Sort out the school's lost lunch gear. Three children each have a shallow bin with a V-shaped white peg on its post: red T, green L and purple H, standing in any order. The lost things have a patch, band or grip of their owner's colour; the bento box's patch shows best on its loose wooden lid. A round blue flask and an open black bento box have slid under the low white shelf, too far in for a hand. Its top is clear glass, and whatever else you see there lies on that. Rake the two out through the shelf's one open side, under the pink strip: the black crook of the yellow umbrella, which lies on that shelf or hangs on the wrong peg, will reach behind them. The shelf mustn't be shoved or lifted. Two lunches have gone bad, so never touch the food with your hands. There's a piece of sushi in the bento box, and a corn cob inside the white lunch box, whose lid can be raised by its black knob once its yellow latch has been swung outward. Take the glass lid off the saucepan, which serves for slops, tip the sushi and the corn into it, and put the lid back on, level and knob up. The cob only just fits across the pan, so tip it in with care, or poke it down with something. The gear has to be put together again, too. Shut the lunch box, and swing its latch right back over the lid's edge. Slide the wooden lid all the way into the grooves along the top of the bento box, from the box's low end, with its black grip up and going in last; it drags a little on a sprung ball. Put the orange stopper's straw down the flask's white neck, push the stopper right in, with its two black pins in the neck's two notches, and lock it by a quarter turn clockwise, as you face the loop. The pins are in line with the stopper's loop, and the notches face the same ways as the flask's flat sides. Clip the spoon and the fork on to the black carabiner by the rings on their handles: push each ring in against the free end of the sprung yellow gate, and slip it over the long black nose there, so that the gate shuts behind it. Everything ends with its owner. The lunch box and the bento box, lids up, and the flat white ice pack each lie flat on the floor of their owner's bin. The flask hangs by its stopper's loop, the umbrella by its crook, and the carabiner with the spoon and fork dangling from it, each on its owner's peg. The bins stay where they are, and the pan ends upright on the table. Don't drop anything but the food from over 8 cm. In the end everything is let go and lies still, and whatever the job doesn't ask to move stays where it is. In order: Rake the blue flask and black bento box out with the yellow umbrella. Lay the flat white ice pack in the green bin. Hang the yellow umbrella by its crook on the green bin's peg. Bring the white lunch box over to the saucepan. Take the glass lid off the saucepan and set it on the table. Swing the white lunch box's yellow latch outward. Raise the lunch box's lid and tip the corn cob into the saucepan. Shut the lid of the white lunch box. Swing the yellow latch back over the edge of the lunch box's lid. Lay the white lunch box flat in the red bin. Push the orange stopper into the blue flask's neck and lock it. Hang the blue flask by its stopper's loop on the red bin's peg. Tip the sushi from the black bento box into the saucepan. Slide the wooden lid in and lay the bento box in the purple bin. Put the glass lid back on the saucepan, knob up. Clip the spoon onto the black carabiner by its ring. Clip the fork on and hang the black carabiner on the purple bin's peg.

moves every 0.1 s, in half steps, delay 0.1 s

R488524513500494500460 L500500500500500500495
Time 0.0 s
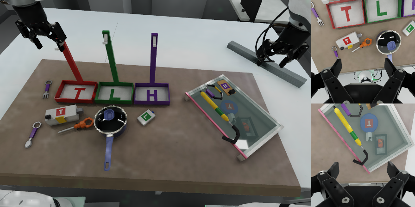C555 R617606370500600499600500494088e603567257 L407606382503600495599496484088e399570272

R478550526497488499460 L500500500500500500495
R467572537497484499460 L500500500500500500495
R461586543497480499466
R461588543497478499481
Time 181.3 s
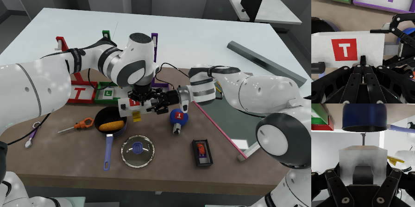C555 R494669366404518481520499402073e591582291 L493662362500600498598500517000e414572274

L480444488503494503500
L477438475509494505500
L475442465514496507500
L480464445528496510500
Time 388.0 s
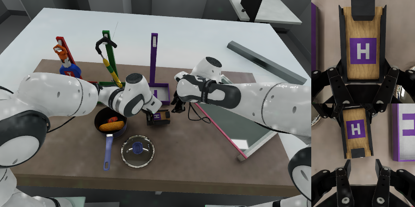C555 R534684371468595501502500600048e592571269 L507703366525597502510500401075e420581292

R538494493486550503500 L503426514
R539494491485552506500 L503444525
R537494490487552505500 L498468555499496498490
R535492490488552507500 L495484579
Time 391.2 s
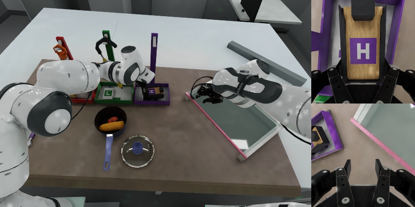C555 R570675381463590524583544465048e599567258 L499703409527596502516498401075e421599313

R533492496486554519500 L504524522
R533490497487552520500 L507516519
R533490497487552520500 L508506514
R533492497487552520500 L506498509
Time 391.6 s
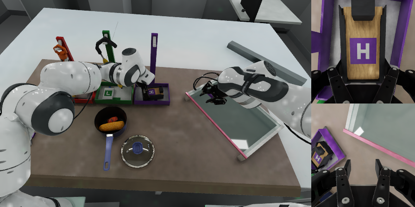C555 R576674382462589527568546443048e600567257 L499707411526596504515500401075e422601315

R533492497487552520500 L503494503
R532492498487552520500 L499494498
R532492498487552522500 L496496495
R532490498487552522500 L495498493
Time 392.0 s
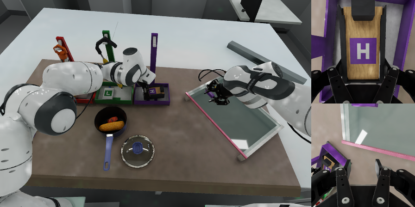C555 R581673383462587531547547425048e600567256 L501706413526596505515501401075e423602315

R531490496487552522500 L495500493
R533490496486552523500 L495500493
R531490496486552523500 L495498493
R532492498486552523500 L496498495
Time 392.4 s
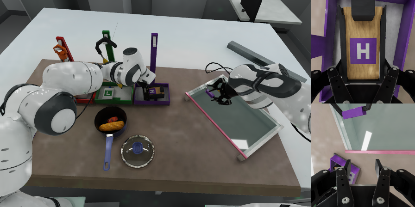C555 R586672385461586534523545414048e601567256 L500707412526596504515500401075e423602315

R532492498486550525500 L496498495
R532492498486550525500 L497498497
R532490498486550525500 L497498497
R532490498486550525500 L497496497
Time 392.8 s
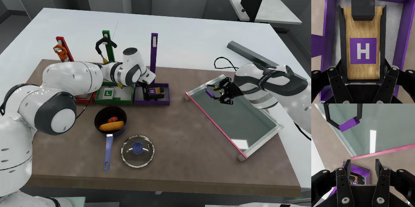C555 R591671386461584537497539408048e601567256 L500707412526596504515500401075e423602315

R532490500487550527500 L499496496
R532490500487550527500 L499496496
R532490500487550527500 L499498496
R530490501485548527500 L499498496
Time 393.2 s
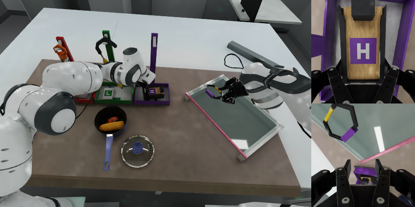C555 R596670387460582541471531410048e602567255 L500706412526596504515500401075e423602315

R530488501486548529500 L499500496
R531488503486548529500 L499500496
R530486505486548529500 L499500496
R530486505486548529500 L499500496
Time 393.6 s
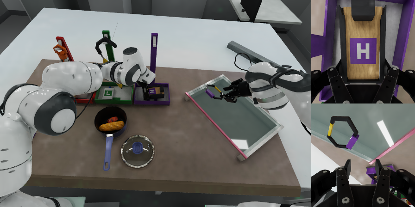C555 R601669388460581544447519417048e602567255 L500706412526596504515500401075e423602315

R528486506488546529500
R519486505492534523500
R517488506493532520500
R516488507492530518500
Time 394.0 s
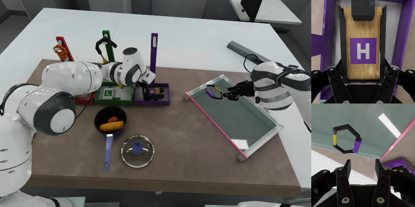C555 R605668388461579547430508429048e603567255 L500706412526597504515500401075e423602315

R516488509492530518500
R511488506495522515500
R514488507497522514500
R514490507496524517500
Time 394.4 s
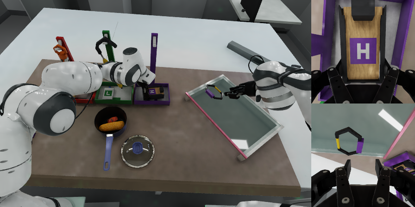C555 R608667389461578548422500437048e603567255 L500706412526597504515500401075e423602315

R511490506497520514500
R509492507498518512500
R507492506497514510500
R504492505499512507500
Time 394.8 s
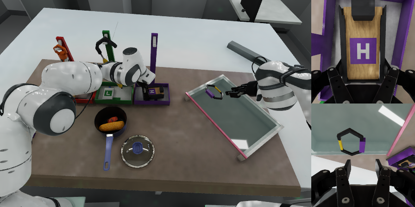C555 R609667389461577550418495443048e603567255 L500706412526597504515500401075e422602315

R504492505499508507500
R501494504500506504500
R501494504500506504500
R501494504500504504500
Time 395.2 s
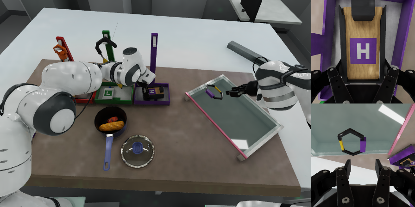C555 R610666390462577550417494445048e603567255 L500706412526597504515500401075e422602315

R501494504500504504500
R501496502
hold
hold
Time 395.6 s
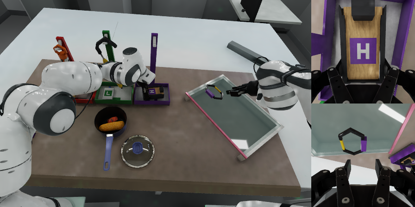C555 R610666390462577551416493447048e603567255 L500706412526597504515500401075e422602315

hold
hold
hold
hold
L500500500500500500514
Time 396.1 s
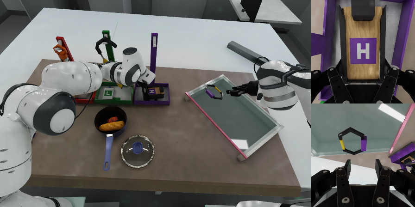C555 R610666390461577551415493447048e603567255 L500706412526597504515500401075e422602315

L500500500500500500513
L500500500500500500513
L500500500500500500509
L490468497
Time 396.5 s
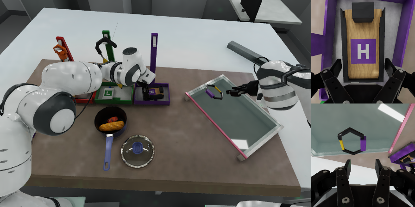C555 R610666390461577551416492447048e603567255 L500706412526596504515500401088e422601315

L483436496
L475412493
L468398485
L471412464
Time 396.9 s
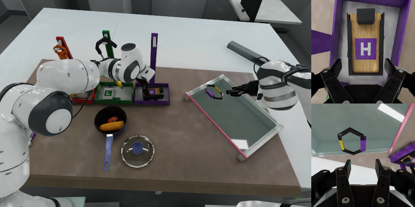C555 R610666390461577551416492447048e603567255 L499698413526596506515502401088e421598313

L477430447
L486456422
L493472402
L494482393
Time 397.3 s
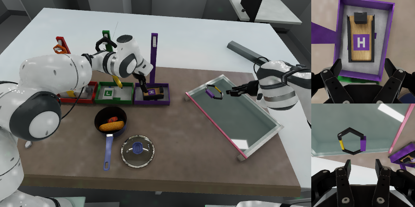C555 R610666390461577551416492447048e603567255 L496687408525597506515502401088e418591306

L495484390496498500500
L490484390497494499500
L490482390497492499500
L489486392496482501500
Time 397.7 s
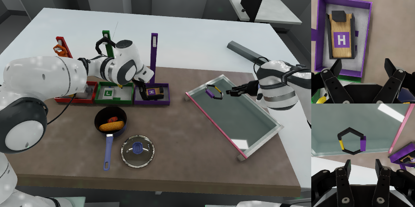C555 R610666390461577551416492447048e603567255 L496685393525597504516500401088e416583297

L487488393496472501500
L490492409496466501500
L491496424496466501500
L493498428494462502500
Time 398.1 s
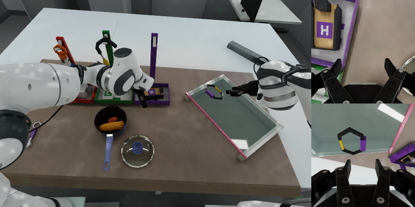C555 R610666390461577551416492447048e603567255 L495684380523597506528499404088e414577287

L493500428493456503500
L492500426493452503500
L491500424493452505500
L488498423496452506500
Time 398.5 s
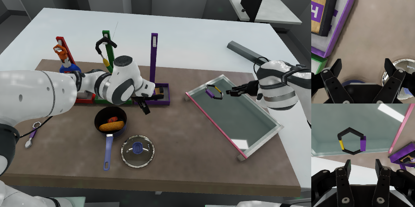C555 R610666390461577551416492447048e603567255 L494685369520598506550495413088e413574280

L487498423497450508500
L489494446499466507500
L491494450498468505500
L492494458500472504500
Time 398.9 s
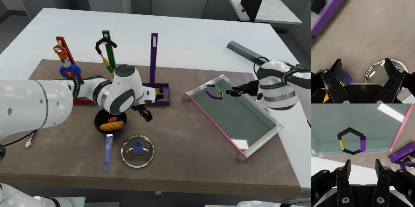C555 R610666390461577551416492447048e603567255 L493686358516599506569494427088e412572273

L492496458498472505500
L496496469500480504500
L498494473500484504500
L497492475500486504500
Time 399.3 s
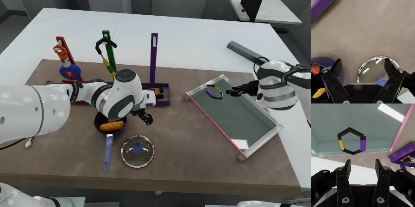C555 R610666390461577551416492447048e603567255 L492687353513599506578493438088e411571270

L497492477500486504500
L497492475500486504500
L497492475500488504500
L497490475500488504500
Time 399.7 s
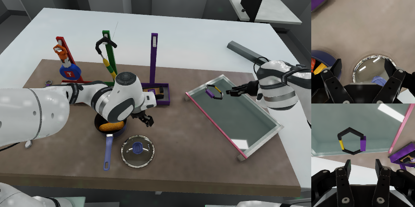C555 R610666390461577551416492447048e603567255 L492687350512599506583493445088e411570268

L495490476500490504500
L495490483501494504500
L497488488
L497488493
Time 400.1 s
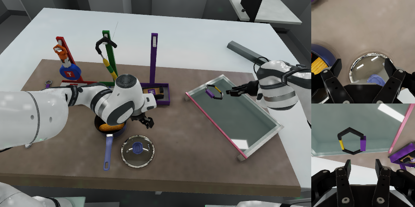C555 R610666390461577551416492447048e603567255 L491687347512599506586493449088e410570267

L500488496
L500490496
L501490497
L500490496
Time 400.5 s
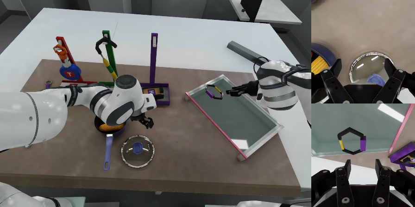C555 R610666390461577551416492447048e603567255 L491687347511599507586494450088e410570266

L499492498
L498494501
hold
hold
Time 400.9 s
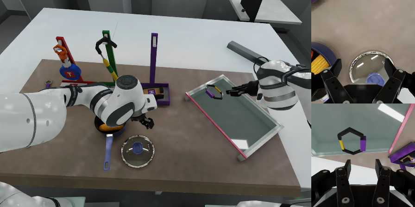C555 R610666390461577551416492447048e603567255 L491686346510599507586495449088e410570265

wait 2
L504502500
L504502500
L503502501
L503502501
L503502501
L503502501
L503502501
L503502501
L503502501
L503502501
L503502501
L503502501
L501504480496484501489
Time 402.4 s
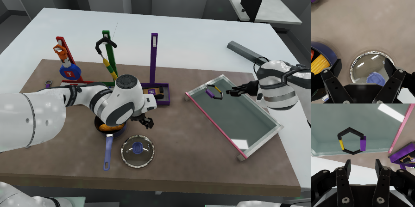C555 R610666390461577551416492447048e603567255 L491686346510599507586495449088e410570265

L498506458493468505489
L496508437491456506489
L494506425494452507500
L487504419494450507500
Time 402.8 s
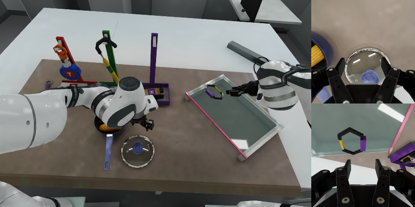C555 R610666390461577551416492447048e603567255 L492687342507600504593495463077e410570264

L477502416497448508500
L472498414497448508500
L470496415499448507500
L472500421498452505500
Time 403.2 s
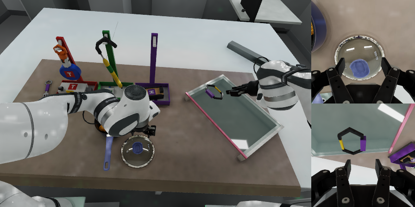C555 R610666390461577551416492447048e603567255 L492689331502600501599498487077e410569261

L473504427497456503500
L478522444498468501500
L480538461497478499500
L485534474499486496500
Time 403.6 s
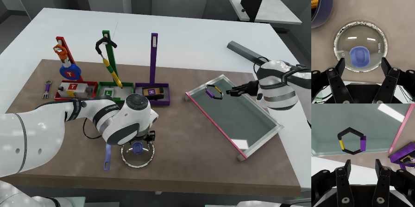C555 R610666390461577551416492447048e603567255 L490690323498600500600502506077e409569257

L490538485500492496500
L496540489500494496500
L500542489500496496500
L501540491499496496500
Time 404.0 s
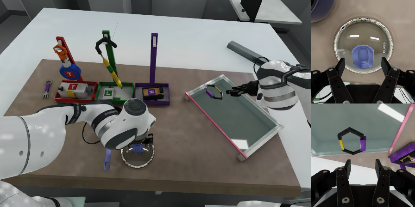C555 R610666390461577551416492447048e603567255 L488695321498600500600502509077e409569257

L500538496
L499534498
L500532500
L498530501
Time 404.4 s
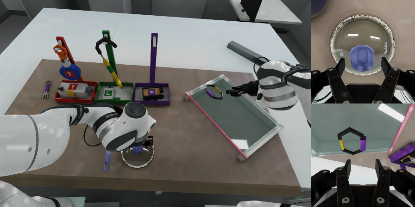C555 R610666390461577551416492447048e603567255 L489699320499600499600501509077e410569259

L496524501
L494522502
L494522502
L494518502
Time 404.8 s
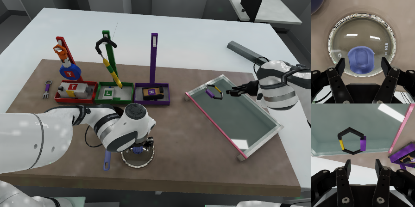C555 R610666390461577551416492447048e603567255 L489701320499600498600501510077e411569261

L494516502
L494514502
L494512502
L494510502
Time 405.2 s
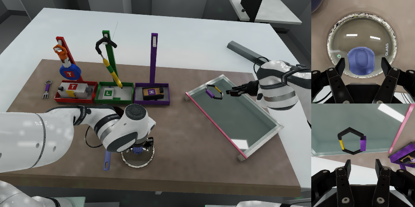C555 R610666390461577551416492447048e603567255 L489702320499600499600501510077e411569262

L494510502
L494506502
hold
hold
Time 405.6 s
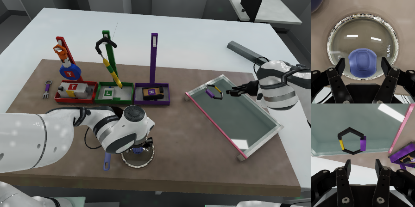C555 R610666390461577551416492447048e603567255 L488703320500600500599500511077e411570262

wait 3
L500500500
L500474500
L500448500
L500426500
L499406498
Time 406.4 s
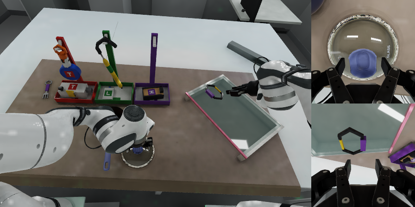C555 R610666390461577551416492447048e603567255 L488702320500600500599500511077e411569261

L496412489497498499500
L494424479497496499500
L485440457497488497500
L482452438497484497500
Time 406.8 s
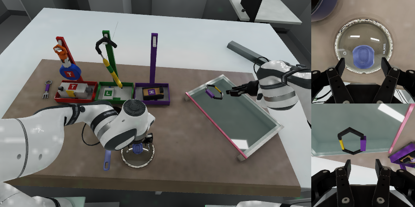C555 R610666390461577551416492447048e603567255 L488692321498600502599501513077e408569254

L479460431497480497500
L477468436497482497500
L476472441499484496500
L477474447499486496500
